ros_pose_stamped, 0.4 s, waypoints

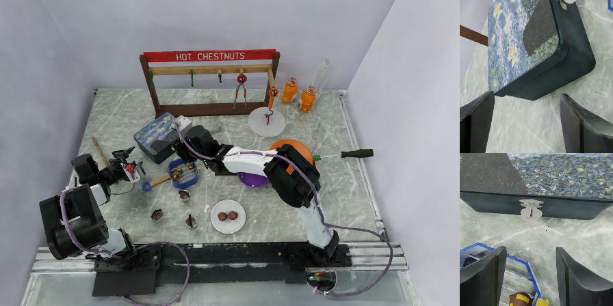R 369 151 87, 59 64 -49, 75 -66 3, 40. L 328 310 103, 73 -64 -24, -57 -38 -73, 56. Camera -175 17 953, 52 -4 -85, -2 -100 3
right_pose: {position: {x: 0.3694, y: 0.1507, z: 0.0872}, orientation: {x: -0.784, y: -0.359, z: -0.467, w: 0.197}}
right_gripper: {position: 0.0399}
left_pose: {position: {x: 0.3282, y: 0.3097, z: 0.1025}, orientation: {x: -0.556, y: 0.556, z: -0.616, w: 0.036}}
left_gripper: {position: 0.0557}

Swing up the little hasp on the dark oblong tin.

right_pose: {position: {x: 0.3777, y: 0.1625, z: 0.0892}, orientation: {x: -0.798, y: -0.325, z: -0.468, w: 0.198}}
right_gripper: {position: 0.0397}
left_pose: {position: {x: 0.3465, y: 0.3213, z: 0.1245}, orientation: {x: -0.483, y: 0.557, z: -0.664, w: 0.125}}
